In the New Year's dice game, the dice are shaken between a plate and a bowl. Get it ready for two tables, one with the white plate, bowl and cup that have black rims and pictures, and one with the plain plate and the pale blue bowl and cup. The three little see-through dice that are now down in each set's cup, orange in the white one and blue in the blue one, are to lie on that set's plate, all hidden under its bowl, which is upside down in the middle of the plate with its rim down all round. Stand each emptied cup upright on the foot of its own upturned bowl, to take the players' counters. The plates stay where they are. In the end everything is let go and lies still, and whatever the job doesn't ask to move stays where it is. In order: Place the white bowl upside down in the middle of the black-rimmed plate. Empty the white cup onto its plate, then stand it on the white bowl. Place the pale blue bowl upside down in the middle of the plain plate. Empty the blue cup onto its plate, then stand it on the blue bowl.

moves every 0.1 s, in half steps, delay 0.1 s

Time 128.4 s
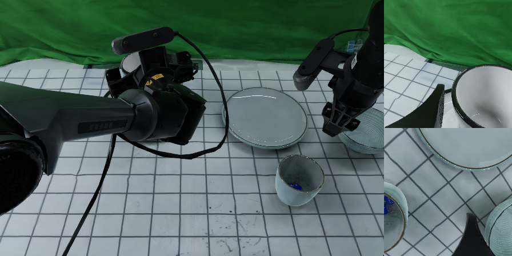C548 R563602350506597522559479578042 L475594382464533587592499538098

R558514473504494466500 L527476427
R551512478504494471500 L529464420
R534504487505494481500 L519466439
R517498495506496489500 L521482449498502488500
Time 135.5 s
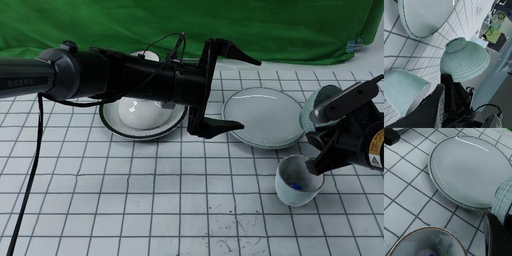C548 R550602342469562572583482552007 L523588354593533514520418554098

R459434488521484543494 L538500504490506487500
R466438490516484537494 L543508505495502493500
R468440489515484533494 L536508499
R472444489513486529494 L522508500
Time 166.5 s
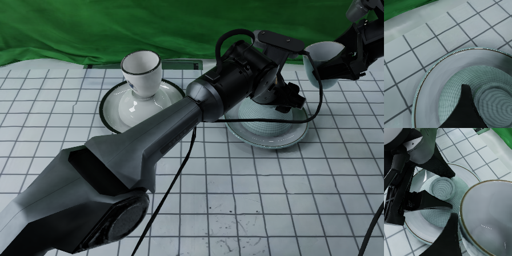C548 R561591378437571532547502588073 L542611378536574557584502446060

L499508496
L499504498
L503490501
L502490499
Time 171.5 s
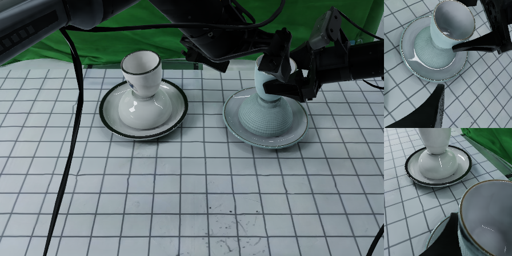C548 R537596373418547533538501592073 L523574350556579526573468440097

R510510505 L501498491
R510506505 L502496493
R510506505 L502496493
R510506505 L502496493
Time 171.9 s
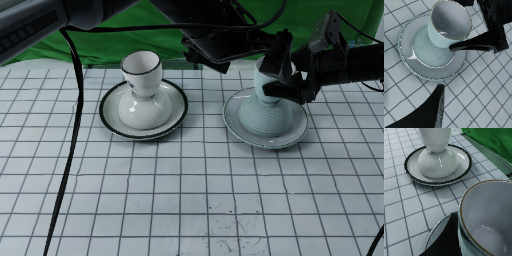C548 R537596373418546533538501592073 L524574349556579526573468439097

R510506505 L501496497
R508506503499502498527
R505506502499502498527
R503506503499502498522
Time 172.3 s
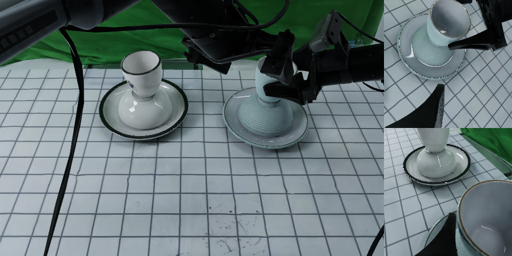C548 R537596374418546534539501592086 L524574349555579526573469439097

R502504499
hold
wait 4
R520486490
R538472483
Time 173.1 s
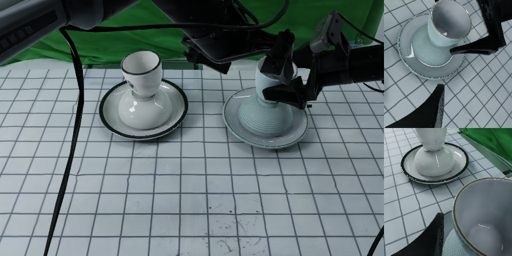C548 R538597374419547535540501592098 L524574349555579526573469439097

R556456474
R564440466
R543450473
R531458458498498501500
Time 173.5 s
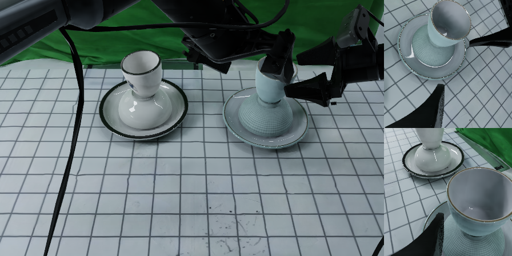C548 R548592371419547536541501591098 L524574349556579526573469439097

R524462441494498502500
R515470449
R506476448494498502500
R494484446493500503500
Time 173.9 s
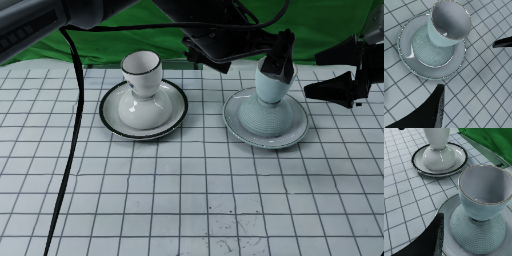C548 R552588364419547535542503591098 L524574349556579526573469439097

R491488443493500503500
R492488452494500502500
R494486464
R497486471496500501500
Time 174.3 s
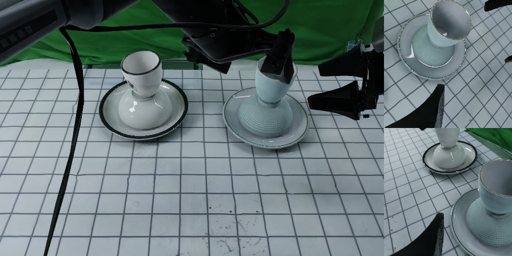C548 R551587356419548534542508590098 L524574349556579526573469439097

R497488475
R497490475
R495490476499500503500
R496490478
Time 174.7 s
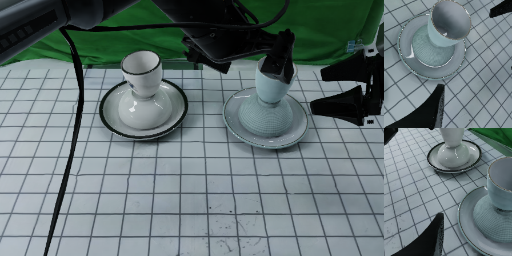C548 R551587353419549533543510590098 L524574349556579526573469439097

R496490478499500503500
R496488484
R498488490
R498488494
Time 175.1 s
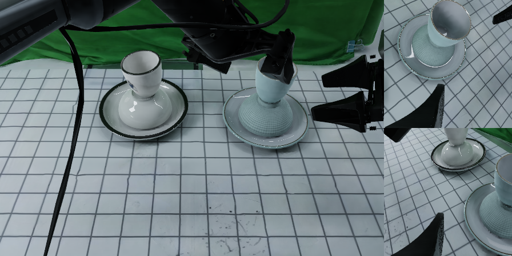C548 R551587350419549533544512589098 L524574349556579526573469439097

R499488496
R497488497
R497488497
R497490497
R497492497
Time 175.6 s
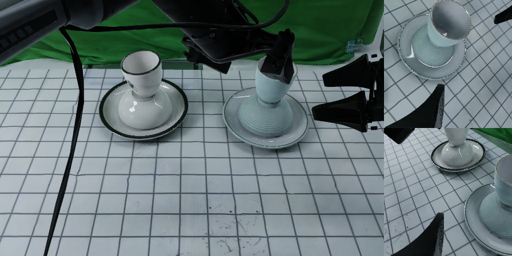C548 R551586349419549533544512589098 L524574349556579526573469439097

R497494499
hold
hold
hold
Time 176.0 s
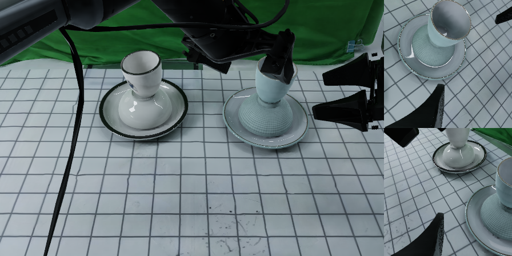C548 R551585349419548533543512589098 L524574349556579526573469439097

hold
hold
hold
hold
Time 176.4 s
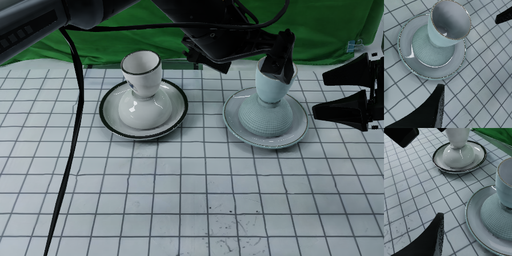C548 R550585349419548533543512589098 L524574349556579526573469439097

hold
hold
hold
hold
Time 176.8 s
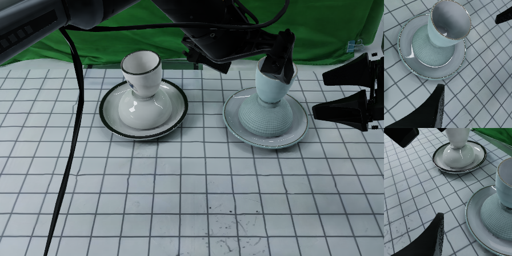C548 R550585349419548533543512589098 L524574349556579526573469439097

hold
hold
hold
hold
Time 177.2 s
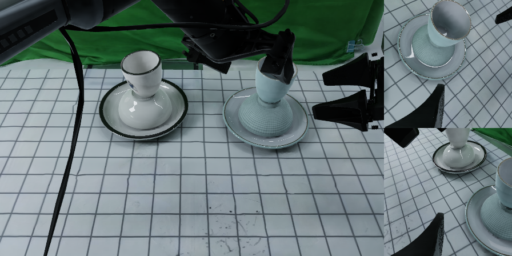C548 R550585349419548533543512589098 L524574349556579526573469439097

done
